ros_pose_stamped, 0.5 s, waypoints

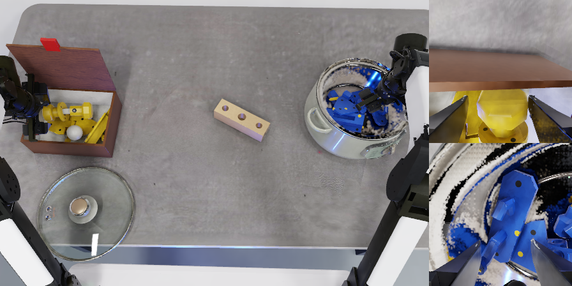R 490 -422 99, 27 -14 -95, -42 87 -25, 46. L 452 443 54, 30 -3 -95, 95 9 29, 57. Camera 2 1 882, 41 0 -91, 1 -100 1
right_pose: {position: {x: 0.4905, y: -0.4217, z: 0.0988}, orientation: {x: -0.232, y: 0.960, z: -0.102, w: 0.117}}
right_gripper: {position: 0.0463}
left_pose: {position: {x: 0.4524, y: 0.4429, z: 0.0545}, orientation: {x: 0.667, y: 0.729, z: 0.090, w: 0.122}}
left_gripper: {position: 0.0568}

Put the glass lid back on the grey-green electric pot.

right_pose: {position: {x: 0.4960, y: -0.4091, z: 0.1819}, orientation: {x: -0.264, y: 0.947, z: -0.110, w: 0.143}}
right_gripper: {position: 0.0474}
left_pose: {position: {x: 0.4456, y: 0.4427, z: 0.1184}, orientation: {x: 0.701, y: 0.694, z: 0.109, w: 0.123}}
